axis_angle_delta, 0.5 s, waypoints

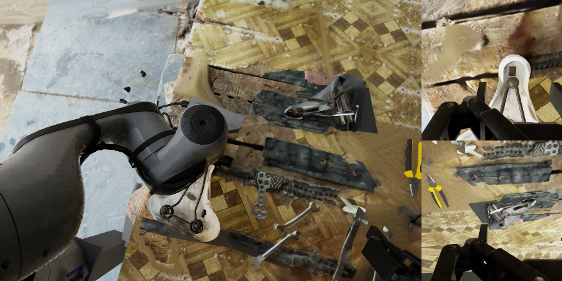R 348 -360 393, 48 0 -88, 0 100 -1, 89. L 419 -9 95, 0 0 -100, -8 -100 0, 75. Camera 310 -60 819, 22 8 -97, 32 -95 0

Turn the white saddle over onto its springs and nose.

left position: -0.1 -0.1 -7.4; rotation: 0.74 0.53 0.41 0.2; gripper: 7.6
